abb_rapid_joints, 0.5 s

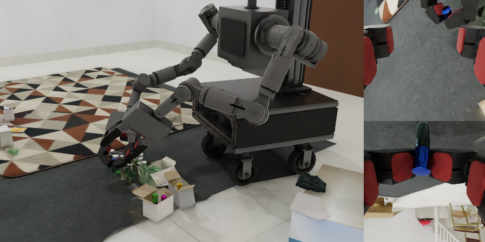R joints 145 -114 107 26 9 -46 -55, 671 -28 98, 46 58 -67, -79 62 0, 2. L joints -117 -86 134 -84 -28 53 63, 657 53 227, 47 -57 -67, -77 10 -63, 106. Camera 941 1679 947, -32 -88 -34, -94 34 0
T_ROB_R: MoveAbsJ [144.6,-114.4,106.8,25.9,9.4,-45.8,-55.0], vmax, fine, tool0;
T_ROB_R: g_MoveTo 2.2;
T_ROB_L: MoveAbsJ [-117.4,-85.6,134.3,-84.3,-27.7,53.2,62.8], vmax, fine, tool0;
T_ROB_L: g_MoveTo 106.0;

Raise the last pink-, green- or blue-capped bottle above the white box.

T_ROB_R: MoveAbsJ [137.7,-115.6,99.9,48.8,8.7,-61.7,-48.8], vmax, fine, tool0;
T_ROB_R: g_MoveTo 0.0;
T_ROB_L: MoveAbsJ [-117.2,-85.2,134.1,-84.2,-28.1,52.9,63.3], vmax, fine, tool0;
T_ROB_L: g_MoveTo 105.6;
